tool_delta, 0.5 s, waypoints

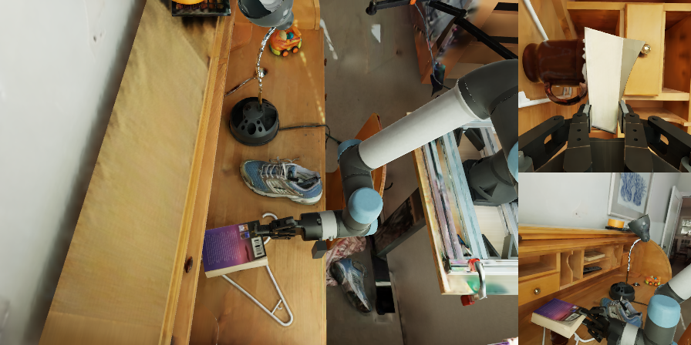R 12 940 286, -99 1 -10, -1 -100 0, 28. Camera 1049, 0 90 44, 100 -1 0

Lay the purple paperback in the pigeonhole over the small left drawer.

R529556457500489500472
